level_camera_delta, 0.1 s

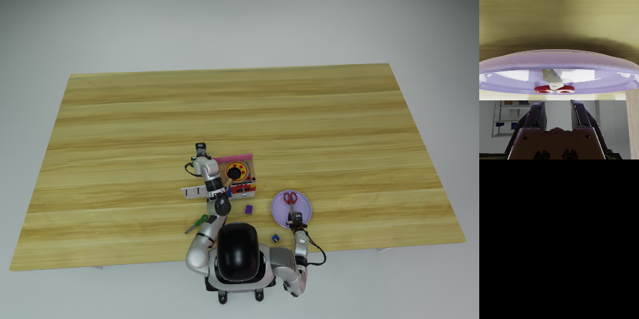R 237 1252 363, -6 50 87, -100 0 -7, 23. L -165 1019 546, -9 75 65, -99 0 -14, 30. Camera 1299, -1 89 46, 100 1 0

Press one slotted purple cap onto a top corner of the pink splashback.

R500500500500500500499 L503509499498501499470
